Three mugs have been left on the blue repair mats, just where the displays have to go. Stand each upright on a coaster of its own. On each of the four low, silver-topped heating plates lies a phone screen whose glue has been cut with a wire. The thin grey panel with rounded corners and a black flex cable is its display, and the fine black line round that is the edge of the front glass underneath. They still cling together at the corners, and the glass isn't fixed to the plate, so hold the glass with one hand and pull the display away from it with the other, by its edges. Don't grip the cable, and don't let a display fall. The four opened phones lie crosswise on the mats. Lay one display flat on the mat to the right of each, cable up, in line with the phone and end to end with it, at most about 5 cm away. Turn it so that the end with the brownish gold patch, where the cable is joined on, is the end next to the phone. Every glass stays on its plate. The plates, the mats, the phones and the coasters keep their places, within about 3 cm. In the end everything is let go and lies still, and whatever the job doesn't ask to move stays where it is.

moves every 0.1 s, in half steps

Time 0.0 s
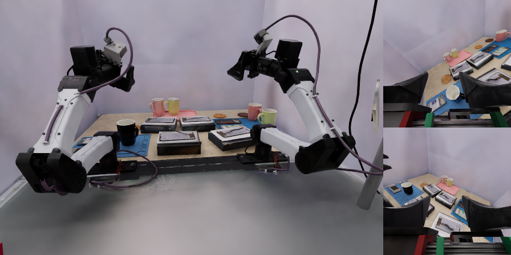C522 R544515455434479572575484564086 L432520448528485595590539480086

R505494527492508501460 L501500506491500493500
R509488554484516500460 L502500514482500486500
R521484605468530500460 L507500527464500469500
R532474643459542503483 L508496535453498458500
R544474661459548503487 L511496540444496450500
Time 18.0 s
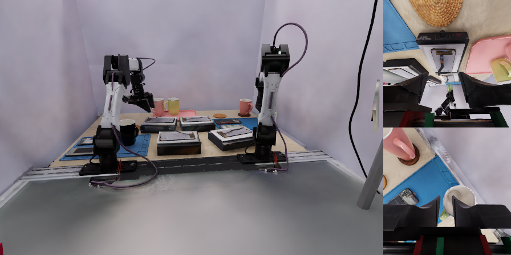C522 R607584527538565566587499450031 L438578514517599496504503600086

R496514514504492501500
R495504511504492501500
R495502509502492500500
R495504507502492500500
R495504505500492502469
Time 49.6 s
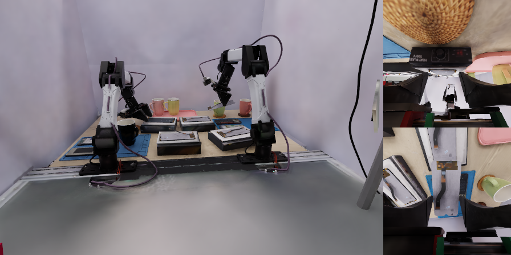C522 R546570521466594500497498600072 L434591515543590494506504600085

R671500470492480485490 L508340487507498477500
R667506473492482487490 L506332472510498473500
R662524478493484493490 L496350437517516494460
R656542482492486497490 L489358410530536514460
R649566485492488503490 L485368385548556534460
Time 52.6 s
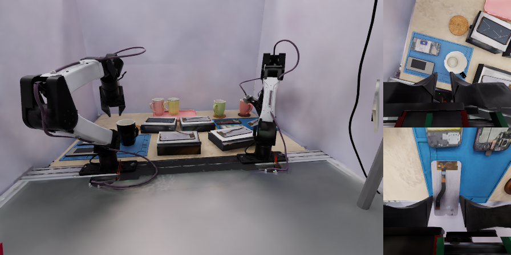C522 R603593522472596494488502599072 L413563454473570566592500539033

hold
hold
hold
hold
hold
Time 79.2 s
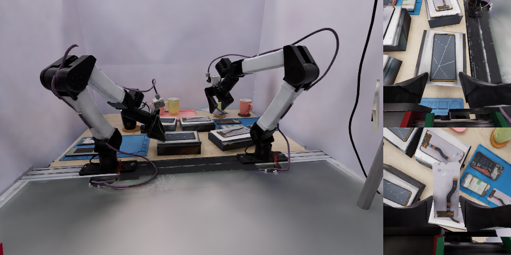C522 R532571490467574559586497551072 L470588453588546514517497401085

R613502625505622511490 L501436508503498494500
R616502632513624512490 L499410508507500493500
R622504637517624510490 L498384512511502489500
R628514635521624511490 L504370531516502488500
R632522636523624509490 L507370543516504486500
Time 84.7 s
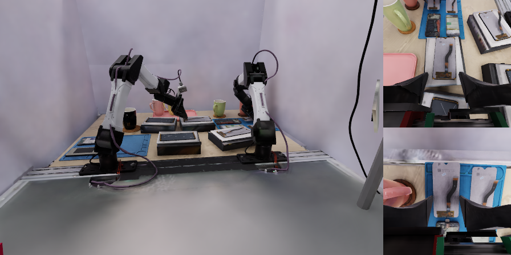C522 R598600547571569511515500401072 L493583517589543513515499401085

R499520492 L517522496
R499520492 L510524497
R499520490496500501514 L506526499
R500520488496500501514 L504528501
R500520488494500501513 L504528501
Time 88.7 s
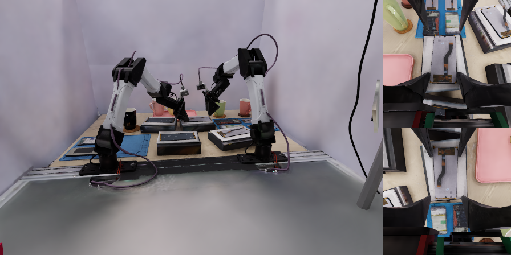C522 R520583520434575494490500600085 L496588517590543512513500401075

R429512489498498518500 L499508494
R450500496496500516500 L499508494
R470490500496502516500 L499508494
R476486497496500514500 L499506494
R476486495496500514500 L499506496
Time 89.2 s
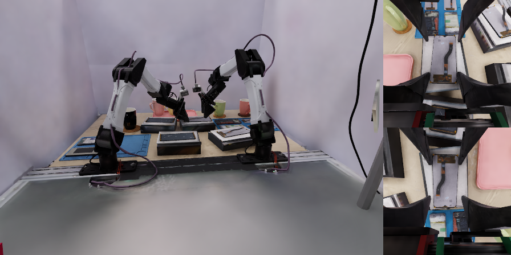C522 R515586519433574494490499600085 L496588517590543511512500401075

R479486493496498514500 L498506498
R479486493496498514500 L500506498
R481488492496498512500 L498506498
R487492492497498508500 L500506498
R493494495 L498506498
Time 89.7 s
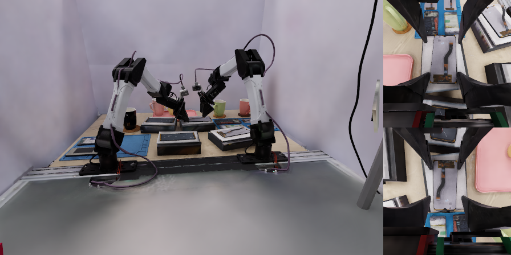C522 R512584519429570493491500600085 L496588517590543511512500401075

R497498496 L500506498
L498506498
L498504498
L498504498
L500506498
R500506500 L500504498
R496510499 L500502500
R490522499500504498500
R486530500500506498500
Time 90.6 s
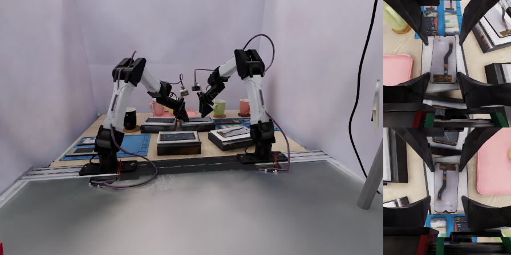C522 R511585518428569492490501599085 L496588517590543511512500401075

R490530503500506498500
R495520509504506499500
R500514516504504499500
R502514514504504499500
R504512513
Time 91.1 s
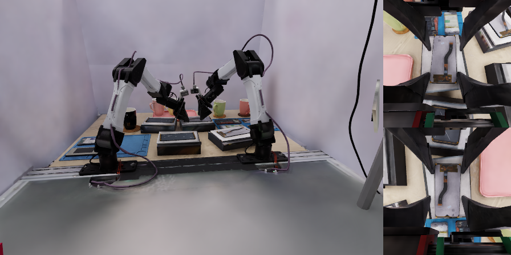C522 R509588517428569493491501600085 L496588517590543511512500401075

R505512511
R505514509
R505514509
R505512509
R507514507
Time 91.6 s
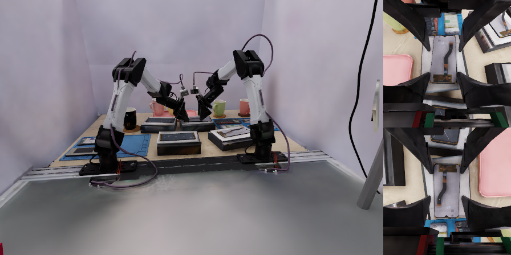C522 R509589518427568493491500600085 L496588517590543511512500401075

R505514507
R507514507
R505512507
R505512507
R505512507
R505512507
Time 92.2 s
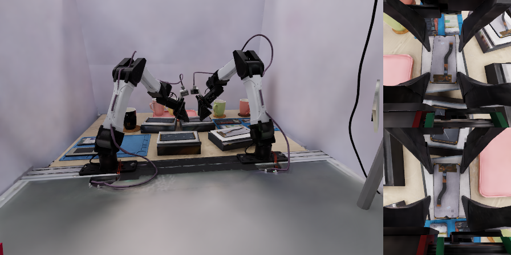C522 R509589518427568493491500600085 L496588517590543511512500401075

R507510507
R507508505
R505504505
R505502505
R505502505
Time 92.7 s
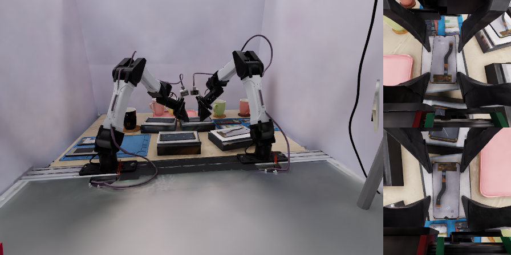C522 R509590518428569494492500600085 L496588517590543511512500401075

R504500502
R504500502
hold
hold
hold
R500500500500500500477
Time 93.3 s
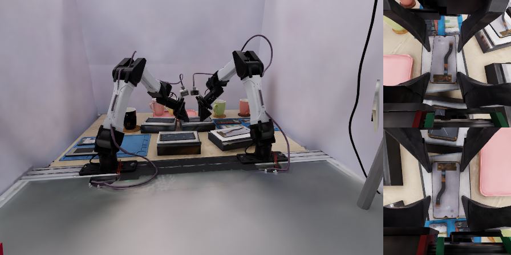C522 R509591518428570494492500600082 L496588517590543511512500401075

R500500500500500500477
R500498500500500500482
R500498502502500500490
R500500502502500500490
R500498502502500500490
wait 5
R500496502
R500494502
R500488502
R500482502
R500476502
R500470502
R506462503
R512454504
R518446502 L500500500
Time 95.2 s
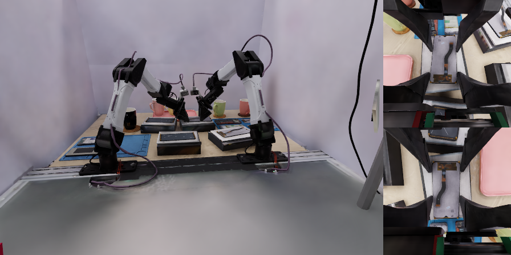C522 R510590518429570494492501600072 L496588517590543510512499401075

R522438503 L500498502
R524436503 L500496502500498502514
R526438501 L500496502500498502512
R518438500 L498492504500498502511
R512436500504498502490 L497490510
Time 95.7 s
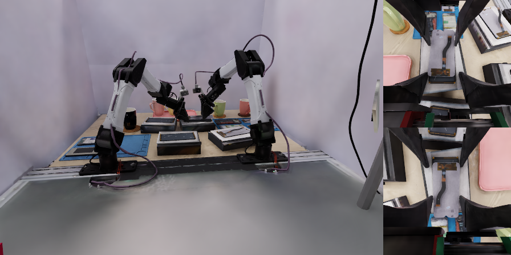C522 R513587519430571493493503600072 L496588516590542508511497401085

R508434499505496505490 L496486512504496502500
R508434501505498505490 L498482512506496503500
R510436501505498505490 L498476512506496503500
R510436499505498505490 L498470512506496503500
R510436499505498505490 L492452513506496501500
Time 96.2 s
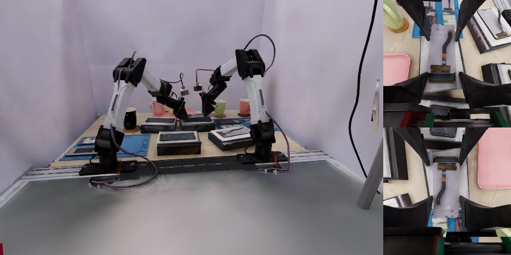C522 R515584519430571492493503600072 L496588516590544508511495401085

R510436499505498505490 L490434515508496501500
R510434499505498505490 L480404514510498499500
R510434499505498507490 L472376511514498498500
R510434499505498507490 L441352519519492496500
R510436497505498507490 L413328531527486493500
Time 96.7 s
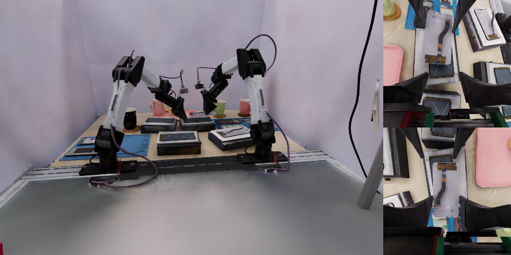C522 R517582519431572493493503600072 L491586513586550504515481403085

R488440486505498507490 L374314542537474495500
R465444473505496507490 L350308549545468496500
R428450450503496506490 L336318539547462498500
R398458430503494506490 L330340523542460501500
R378470414499494504490 L329362500538458505500
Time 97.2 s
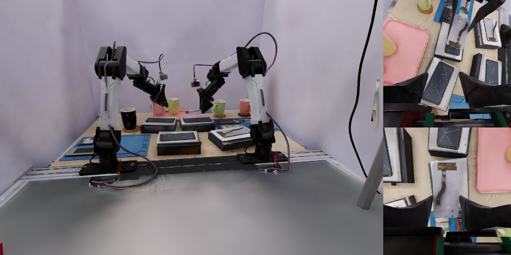C522 R509579513430571491490502599072 L461568516581552526540483410085

R374476417 L330374488535456507500
R378476428501502504490 L332376472535454509500
R384476433501504506490 L333376462535454511500
R383474435501504506490 L340380445535450513500
R381470434501504506490 L345386432532448514500
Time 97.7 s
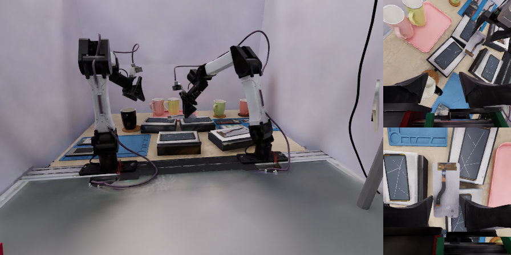C522 R486580497432572487485503599072 L427558507566556551569484429085

R377472436501504506490 L354398413528446518500
R375480438501504506490 L359402403526444519500
R371488449501504506490 L371414389523440521500
R370496461501506506490 L381426376522438521500
R370504473501508504490 L399438362517432522500
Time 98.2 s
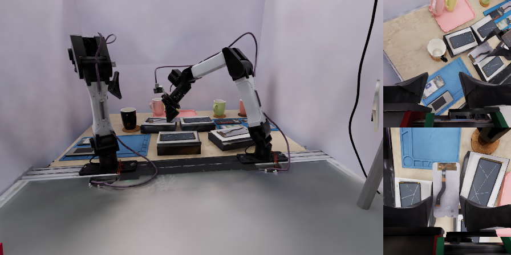C522 R466581485432572485482503598072 L403551487541560569590486459085

R372506477501508506490 L412444356515430524500
R372506479503506506490 L444452402517452524500
R372508479503506506490 L470454452517476524500
R376514480503506506490 L486460498519496523500
R376520478501506506490 L486464514520502521500
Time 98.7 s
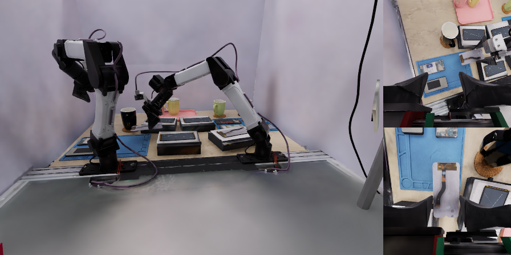C522 R442589478432572487484503599072 L393549466516563576599487490085

R403522484501504506490 L484462518521502523500
R427520491501504506490 L484458518521504523500
R452518496501504506490 L484458518521504523500
R457512503503504508490 L484460518519504523500
R455510504503502510490 L486466518518504518500
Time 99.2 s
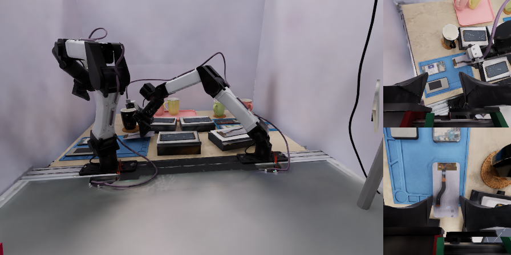C522 R434598476433574487485504599072 L393547467513561578599491490085

R456514500503502510490 L488476517514504514500
R460502497503500510490 L488484515509502509500
R466490498503500510490 L493490511505504507500
R470478496503500510490 L497492506
R472478496503500508490 L500496502
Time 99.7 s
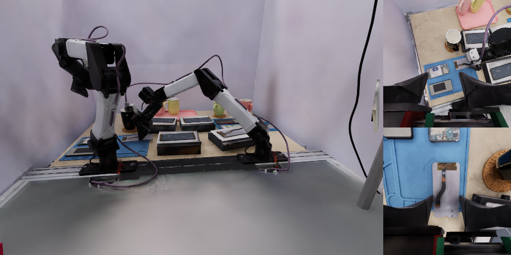C522 R431602477432573488486503599072 L391544468510558581599499489085

R474480497503500508490
R476480495503498508490
R478482495503498506490
R484484498
R492490501
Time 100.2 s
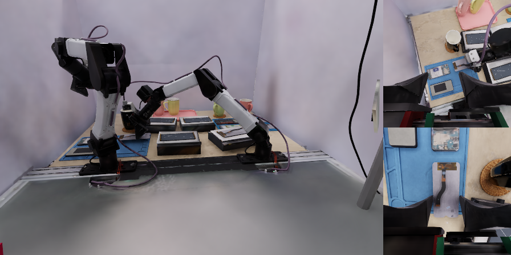C522 R428599476430570489485501599072 L391544469510557581599499488085

L502504498
R504504502 L502502498
R504504502 L502502498
R504504502
R504504502 L502502498
R504502501
